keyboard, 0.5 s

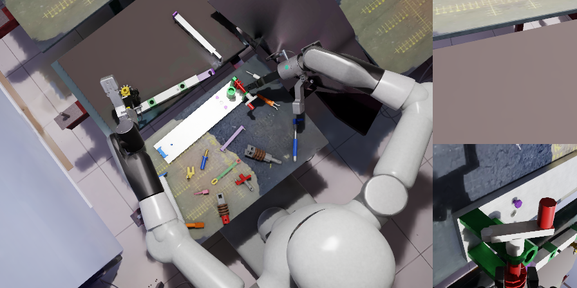R 118 1220 297, -69 70 -18, -56 -68 -47, 21. L -316 1245 277, -24 70 68, 93 -3 36, 33. Camera 1302, 0 100 8, 100 0 0

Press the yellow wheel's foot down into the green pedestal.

R> x1 L> a3 f10 w9
